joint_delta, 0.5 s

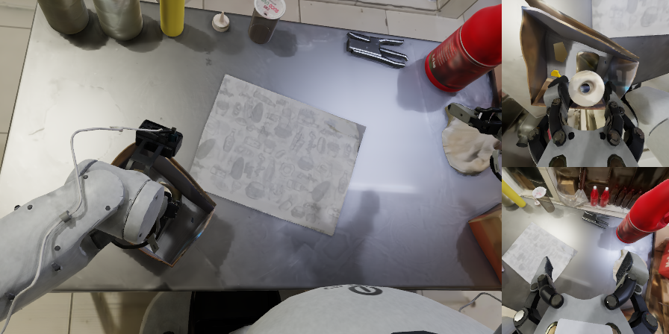R joints -86 -38 111 -125 -29 5 67, 456 -346 279, 79 22 -58, 25 -97 -3, 120. L joints 66 -18 -58 -136 17 31 -74, 286 236 141, 19 -16 -97, -37 -93 8, 60. Camera 150 207 867, 26 -19 -94, -3 -98 19

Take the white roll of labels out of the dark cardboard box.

L299402578640511438406493
